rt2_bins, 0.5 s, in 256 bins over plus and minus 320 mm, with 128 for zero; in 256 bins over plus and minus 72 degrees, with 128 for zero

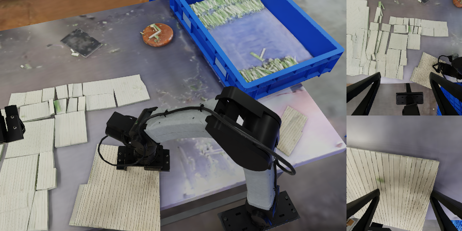R 231 16 20, 4 13 -99, -29 -95 -14, 98. L 271 289 306, 44 -3 -90, -2 -100 2, 98. Camera -109 31 813, 52 -17 -84, -31 -95 0

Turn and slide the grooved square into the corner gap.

0 130 132 128 128 128 131 0 128 128 128 128 128 128 0
